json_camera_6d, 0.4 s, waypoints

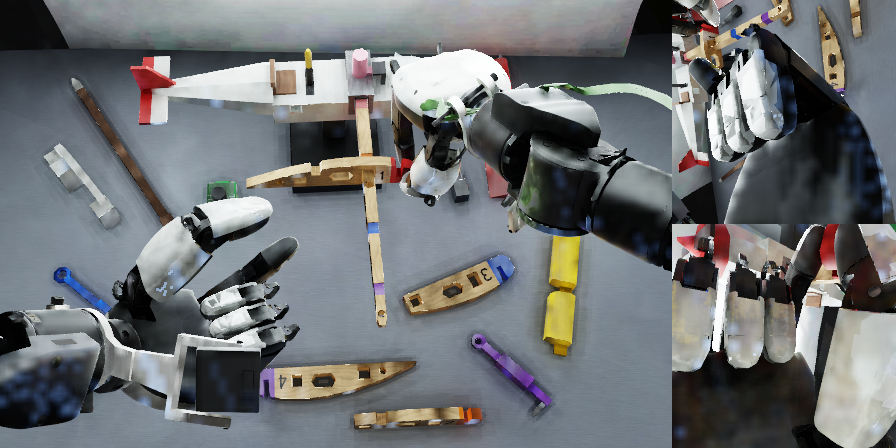R 72 -52 737, -62 46 63, 11 86 -50, 10, tips 39 88 66, 40 54 73, 25 72 4, 40 72 -9, 54 69 -26. L -49 7 560, 34 -86 37, 26 47 84, 40, tips 29 -102 70, 31 -38 72, 17 -69 6, 31 -69 -8, 46 -70 -20. Camera 745, 0 -44 -90
{"right": {"position": [0.072, -0.052, 0.737], "rotation": [0.774, 0.243, 0.585, 0.113, 0.856, -0.505], "gripper": 0.010, "thumb": [0.039, 0.088, 0.066], "index": [0.040, 0.054, 0.073], "middle": [0.025, 0.072, 0.004], "ring": [0.040, 0.072, -0.009], "little": [0.054, 0.069, -0.026]}, "left": {"position": [-0.049, 0.007, 0.560], "rotation": [0.904, 0.189, -0.383, 0.260, 0.467, 0.845], "gripper": 0.040, "thumb": [0.029, -0.102, 0.070], "index": [0.031, -0.038, 0.072], "middle": [0.017, -0.069, 0.006], "ring": [0.031, -0.069, -0.008], "little": [0.046, -0.070, -0.020]}}

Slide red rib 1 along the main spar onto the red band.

{"right": {"position": [0.070, -0.063, 0.740], "rotation": [0.769, 0.255, 0.585, 0.122, 0.841, -0.527], "gripper": 0.000, "thumb": [0.039, 0.089, 0.066], "index": [0.040, 0.054, 0.073], "middle": [0.025, 0.072, 0.004], "ring": [0.040, 0.072, -0.009], "little": [0.054, 0.069, -0.026]}, "left": {"position": [-0.048, 0.007, 0.561], "rotation": [0.904, 0.190, -0.383, 0.260, 0.468, 0.845], "gripper": 0.046, "thumb": [0.029, -0.101, 0.070], "index": [0.031, -0.039, 0.072], "middle": [0.017, -0.069, 0.006], "ring": [0.031, -0.069, -0.008], "little": [0.046, -0.070, -0.020]}}
